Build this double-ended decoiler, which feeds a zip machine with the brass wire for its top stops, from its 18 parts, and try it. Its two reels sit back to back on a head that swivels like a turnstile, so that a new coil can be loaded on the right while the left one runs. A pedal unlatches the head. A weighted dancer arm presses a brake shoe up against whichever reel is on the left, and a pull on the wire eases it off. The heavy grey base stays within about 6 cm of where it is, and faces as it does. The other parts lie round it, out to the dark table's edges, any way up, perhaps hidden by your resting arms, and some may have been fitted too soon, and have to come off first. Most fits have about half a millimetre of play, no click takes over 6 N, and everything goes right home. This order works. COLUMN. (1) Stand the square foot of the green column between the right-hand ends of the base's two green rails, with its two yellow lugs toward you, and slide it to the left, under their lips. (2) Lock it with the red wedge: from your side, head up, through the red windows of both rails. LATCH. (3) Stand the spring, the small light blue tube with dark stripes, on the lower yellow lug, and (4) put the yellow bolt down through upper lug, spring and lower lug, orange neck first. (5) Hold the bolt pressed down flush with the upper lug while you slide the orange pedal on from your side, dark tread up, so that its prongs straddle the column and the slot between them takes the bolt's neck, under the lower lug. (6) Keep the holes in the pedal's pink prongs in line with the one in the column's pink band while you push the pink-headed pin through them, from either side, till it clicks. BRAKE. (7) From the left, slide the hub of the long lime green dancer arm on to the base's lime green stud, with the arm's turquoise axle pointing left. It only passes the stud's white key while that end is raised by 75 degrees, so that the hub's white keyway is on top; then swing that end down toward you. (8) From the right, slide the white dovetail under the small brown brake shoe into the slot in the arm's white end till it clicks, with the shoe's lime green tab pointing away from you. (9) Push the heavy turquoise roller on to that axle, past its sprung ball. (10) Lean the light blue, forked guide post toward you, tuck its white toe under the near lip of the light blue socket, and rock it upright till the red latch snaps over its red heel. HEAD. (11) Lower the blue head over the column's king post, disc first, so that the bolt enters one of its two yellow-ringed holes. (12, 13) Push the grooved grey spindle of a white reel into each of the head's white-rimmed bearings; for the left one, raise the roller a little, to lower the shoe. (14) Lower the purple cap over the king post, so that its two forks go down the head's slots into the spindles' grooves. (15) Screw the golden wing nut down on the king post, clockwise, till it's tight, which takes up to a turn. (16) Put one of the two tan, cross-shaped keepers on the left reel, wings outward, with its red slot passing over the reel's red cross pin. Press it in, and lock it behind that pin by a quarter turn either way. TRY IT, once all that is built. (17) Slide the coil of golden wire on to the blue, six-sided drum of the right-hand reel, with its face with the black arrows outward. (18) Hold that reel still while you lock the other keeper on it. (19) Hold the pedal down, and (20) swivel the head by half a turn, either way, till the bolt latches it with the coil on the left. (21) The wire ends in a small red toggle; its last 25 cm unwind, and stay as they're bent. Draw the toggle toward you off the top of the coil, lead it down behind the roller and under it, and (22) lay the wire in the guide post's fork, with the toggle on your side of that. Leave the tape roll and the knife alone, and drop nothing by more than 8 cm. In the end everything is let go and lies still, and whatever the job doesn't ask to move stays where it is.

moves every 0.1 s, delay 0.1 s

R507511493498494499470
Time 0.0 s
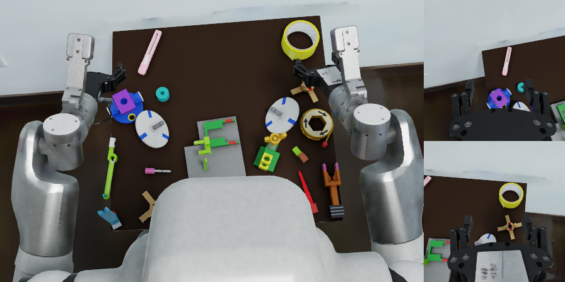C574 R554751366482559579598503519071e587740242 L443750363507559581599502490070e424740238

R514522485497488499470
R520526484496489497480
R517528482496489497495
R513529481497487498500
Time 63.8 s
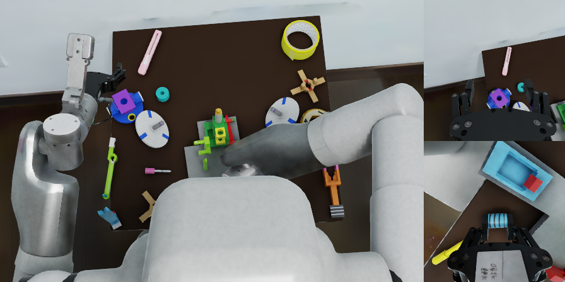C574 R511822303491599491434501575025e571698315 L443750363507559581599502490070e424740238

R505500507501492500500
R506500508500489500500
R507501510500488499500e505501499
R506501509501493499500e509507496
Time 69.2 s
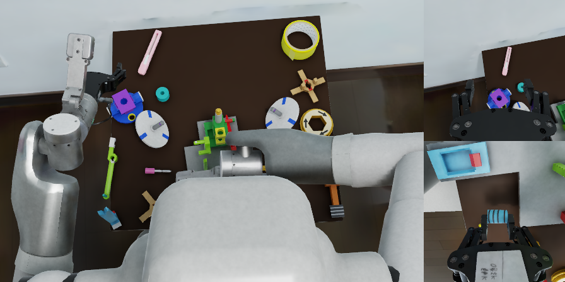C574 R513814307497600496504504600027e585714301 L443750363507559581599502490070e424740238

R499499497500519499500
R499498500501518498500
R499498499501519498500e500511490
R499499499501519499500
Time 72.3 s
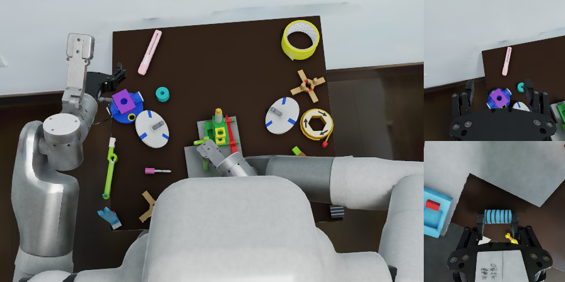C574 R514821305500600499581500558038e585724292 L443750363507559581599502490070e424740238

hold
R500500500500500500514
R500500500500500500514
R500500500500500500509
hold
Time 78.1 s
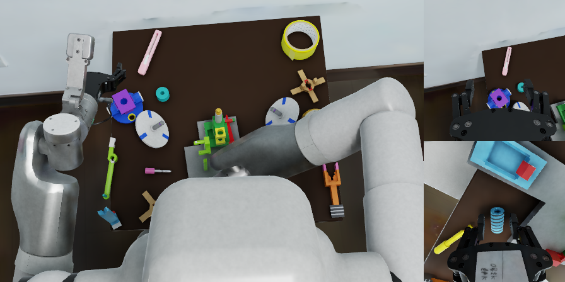C574 R512820305500600499442500582036e566697316 L443750363507559581599502490070e424740238

R500507499e512516492
R500508497
R500506499
R500503500500500501472
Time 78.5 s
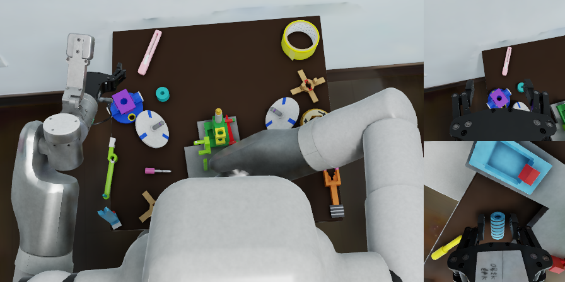C574 R512823305500600499442500582036e568701314 L443750363507559581599502490070e424740238

R500501499500500501472e504503498
R501500499499500500482
R500500498499500500490
R500500500500500500490
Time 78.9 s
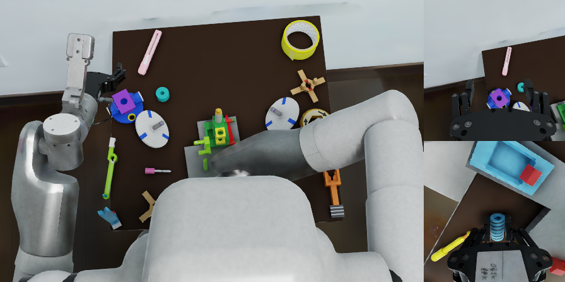C574 R512823304499600499442501582019e569702314 L443750363507559581599502490070e424740238

R500500501500500500490
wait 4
R499492502503504503490
R499484505506508505490
R499486505508511507490
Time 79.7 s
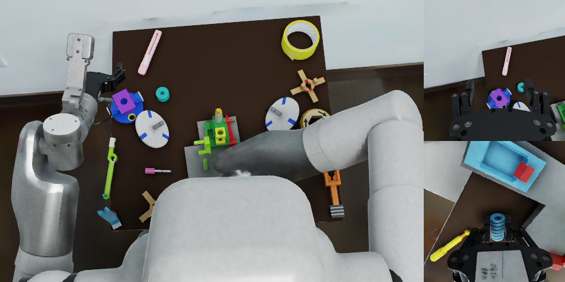C574 R512821306497600503445496584019e572702313 L443750363507559581599502490070e424740238

R498491505509512509490
R500494501508513509490
R499494502507513510490
R499494502507513511490
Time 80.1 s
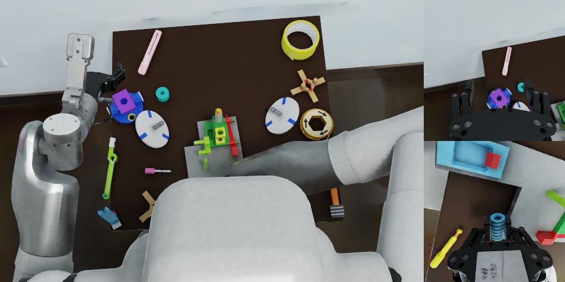C574 R511817310485597518462477590019e584706307 L443750363507559581599502490070e424740238

R500494504507513511490
R500494503506513511490
R499494503506513512490
R499495503506512512490
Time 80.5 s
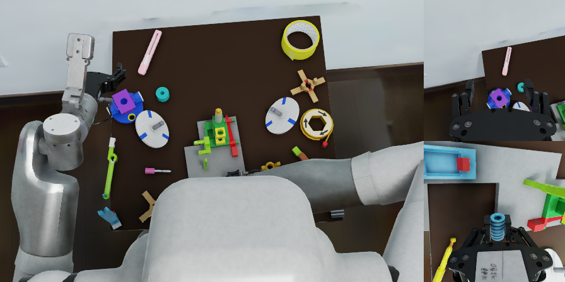C574 R510814313474591533485462591019e594712298 L443750363507559581599502490070e424740238

R500495503506511512490
R500494504506511513490
R500495504505511514490
R500495504505511514490
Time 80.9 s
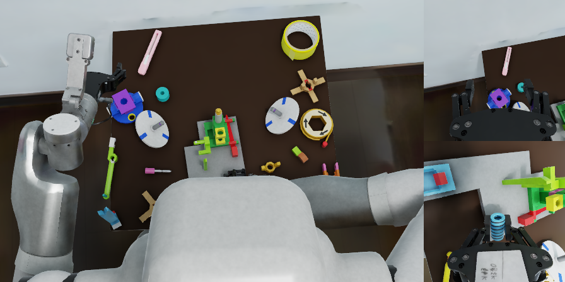C574 R509810316461579548511453587019e601717287 L443750363507559581599502490070e424740238

R502495506505511514490
R501495505505510514490
R502496506505509514490
R501496505504508515490
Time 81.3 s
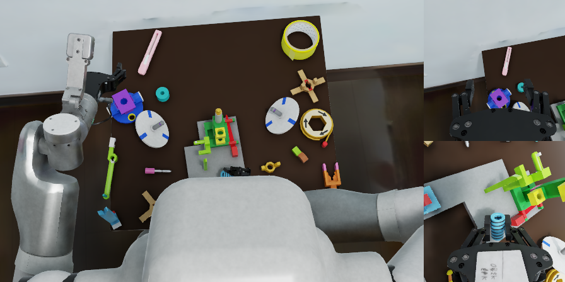C574 R508808319454567558532451581019e604719281 L443750363507559581599502490070e424740238

R502496506504508515490
R501495506504508515490
R501495506504507515490
R500495506504506516490
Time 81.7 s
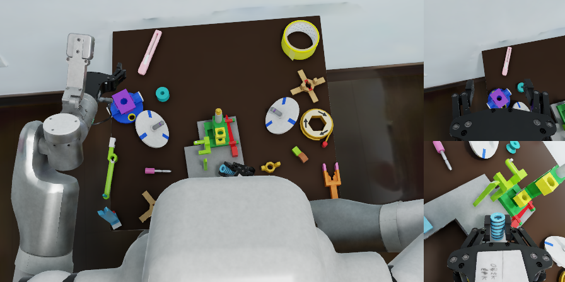C574 R507804322447551567552457574019e605722276 L443750363507559581599502490070e424740238

R500496507504506516490
R500496507503506516490
R500495506503505517490
R500495506504504517490
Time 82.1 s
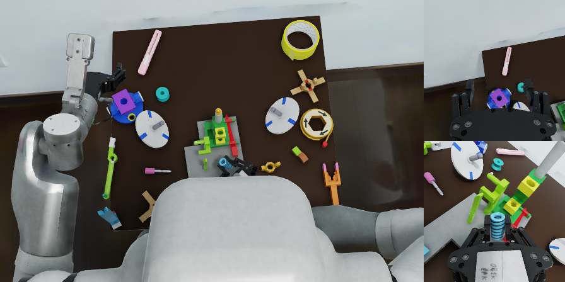C574 R507801325442534574568469567019e603725272 L443750363507559581599502490070e424740238

R500496506503503517490
R499495507503503517490
R499495507503503517490
R498496508503502517490
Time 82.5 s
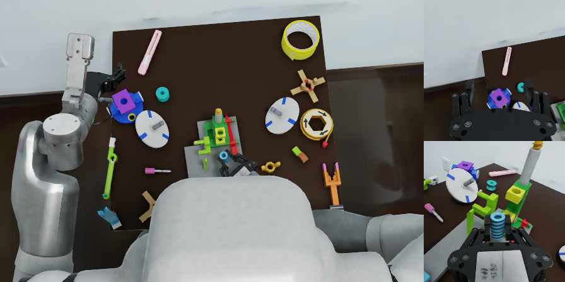C574 R506798329439514578577486562019e598730270 L443750363507559581599502490070e424740238

R498498509503501516490
R499500507502500509490
R500503505
R500503506
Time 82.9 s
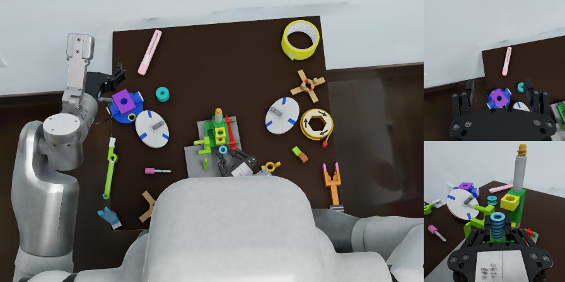C574 R506797332439501579579499561019e592734270 L443750363507559581599502490070e424740238

R499502507
R498502508
R499502508
R499501506
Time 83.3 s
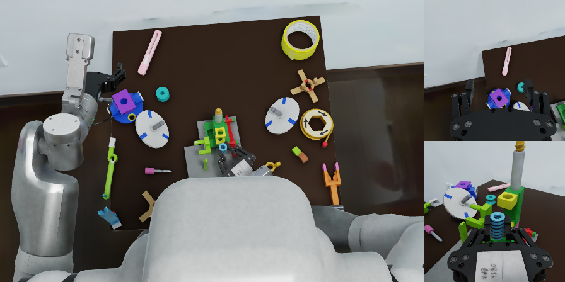C574 R506799334439501579579499561019e590734271 L443750363507559581599502490070e424740238

R499500503
R499499501
hold
hold
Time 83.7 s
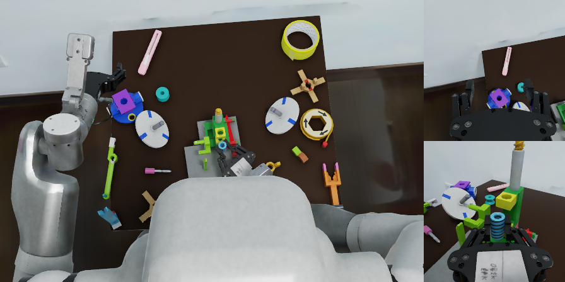C574 R505799335439501579579499561019e590735271 L443750363507559581599502490070e424740238

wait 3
R499500506
R499500510
R500500509
R500500507
R500501507
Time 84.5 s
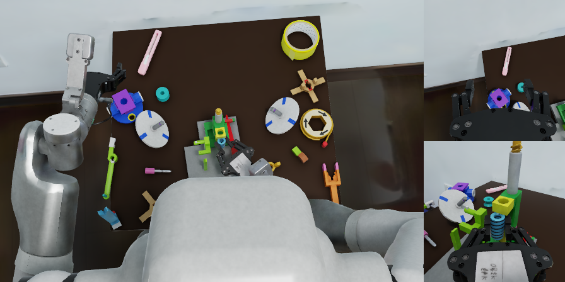C574 R505799338439501579579499561019e589734272 L443750363507559581599502490070e424740238

R500501508499500500490
R500501507
R500501505e498503495
R499503504e497504494
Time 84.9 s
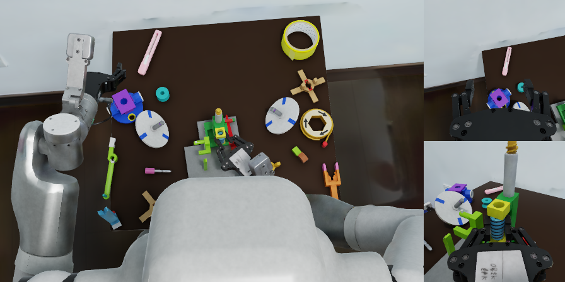C574 R504798341438501578578499562019e588734273 L443750363507559581599502490070e424740238

R501504502
R501503500
R501502499
R501502499
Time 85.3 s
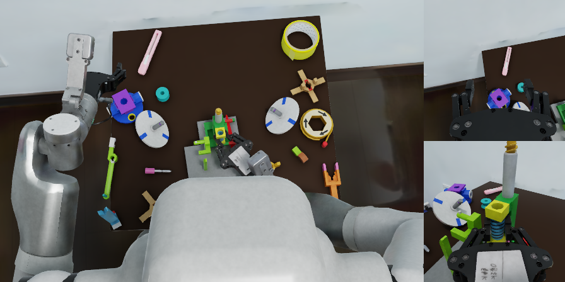C574 R504799341438501579579499562019e588735272 L443750363507559581599502490070e424740238

R501502499
R501502499
hold
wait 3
R500500499500500500514
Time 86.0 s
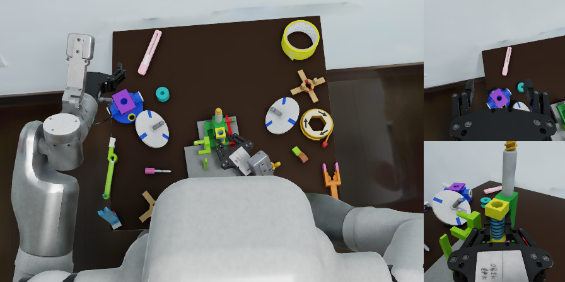C574 R505799341439501579579499561019e588735272 L443750363507559581599502490070e424740238

R500500499500500500508
R500500500500500500505
hold
hold
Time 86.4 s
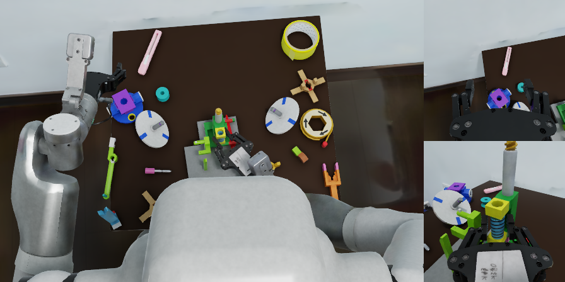C574 R505800341439501579579500561027e588735272 L443750363507559581599502490070e424740238

hold
R508500489
R515500479
R522505472497498497500
R523507470496496495500
R523507472496496495500
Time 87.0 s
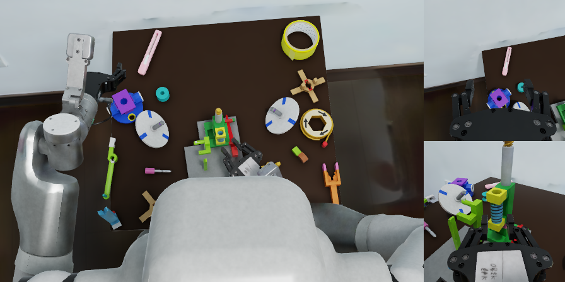C574 R511800333437504578578498563027e594733269 L443750363507559581599502490070e424740238

R522510473494494494500
R523511473493491492500
R523509478495492492500
R523508479496492493500e521483494
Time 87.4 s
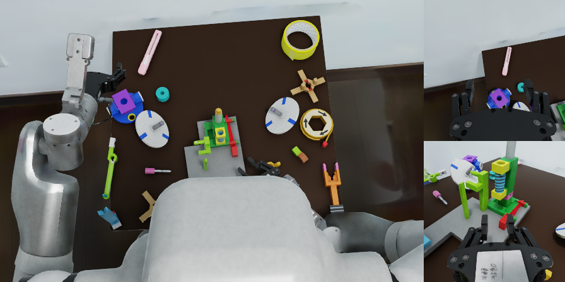C574 R522804322430518570570496571027e606725267 L443750363507559581599502490070e424740238

R523510476495490494500e520483494
R524511478495491494500
R523510477495491494500
R523509477495489494500
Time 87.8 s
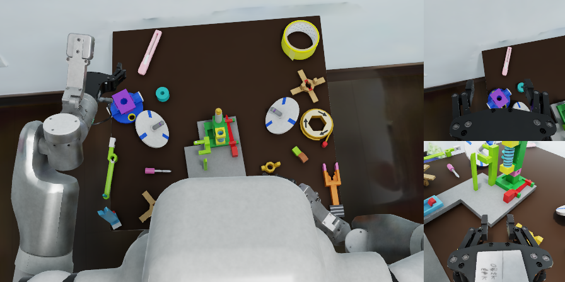C574 R530808312423528557558496581027e613719265 L443750363507559581599502490070e424740238

R524510478496490494500
R524509479497490495500
R523510477496489496500
R523510481496490496500
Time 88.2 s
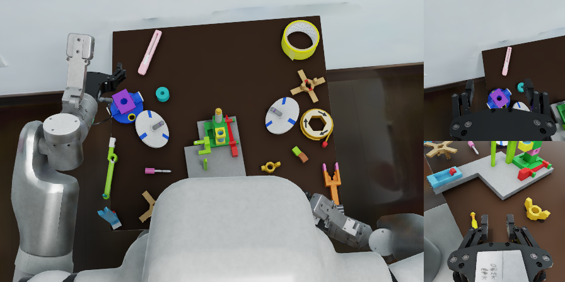C574 R540812302417537542544497590027e617714265 L443750363507559581599502490070e424740238

R515506490498494498500
R512504492499496499500
R511505489499495499500
R512505489499495498500
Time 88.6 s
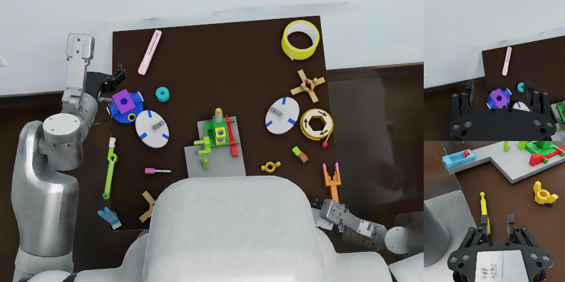C574 R545815297414539534536499593027e618712266 L443750363507559581599502490070e424740238

R511504492499495498500
R508503494499496499500
R507503497499498499500e501501495
R506503496499498500500e501501494
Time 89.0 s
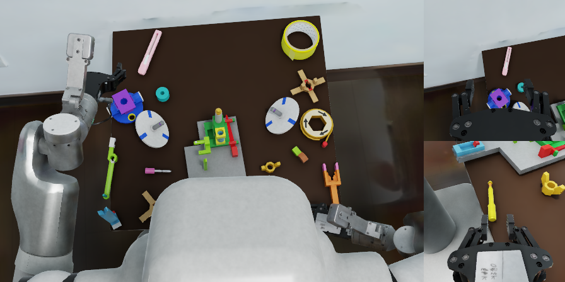C574 R548816294413541528531500595027e618712266 L443750363507559581599502490070e424740238

R507503495499498500500
R506503494499497499500
R504502496
R502501498
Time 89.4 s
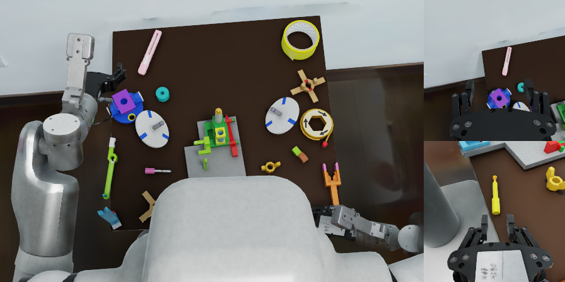C574 R550817292413542525528501596027e618713265 L443750363507559581599502490070e424740238

hold
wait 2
R493504502
R487507504
R486506504
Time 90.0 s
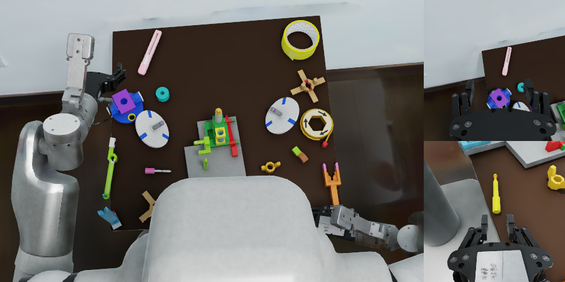C574 R549818292413542525527501596027e617713265 L443750363507559581599502490070e424740238

R489505504501499501500
R491505505
R491504504
R493504502
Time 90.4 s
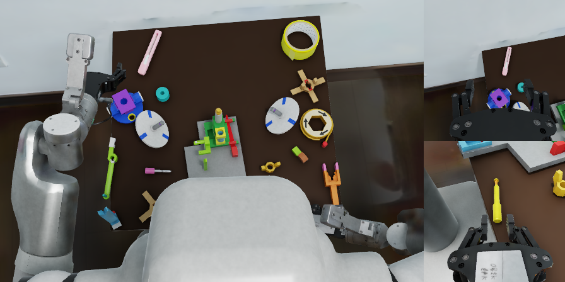C574 R545820293412541524526500596027e615716266 L443750363507559581599502490070e424740238

R494503502
R494503502
R493503502e497505495
R495503502e498505494
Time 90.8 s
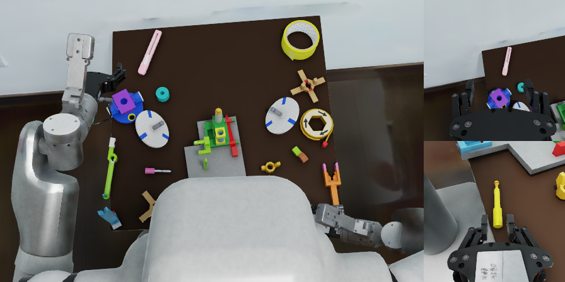C574 R542821294412541524526500596027e614718266 L443750363507559581599502490070e424740238

R498502501500501500474
R500501500500500500474
R500500500499500500485
R500500500500500500489
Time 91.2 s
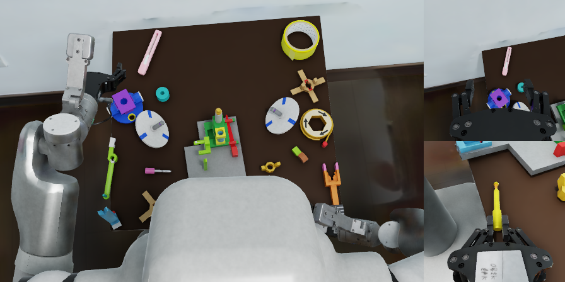C574 R541822294412541524527501596012e613719265 L443750363507559581599502490070e424740238

R499500501500500500489
R500500501500500500489
hold
hold
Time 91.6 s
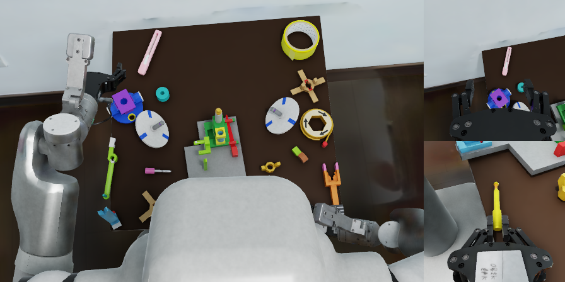C574 R541822294412541524526501596012e614718265 L443750363507559581599502490070e424740238

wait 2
R497490504504499496490
R494479508508497492490
R491475513511496491490
R489478516513495489490
R487479515513494488490
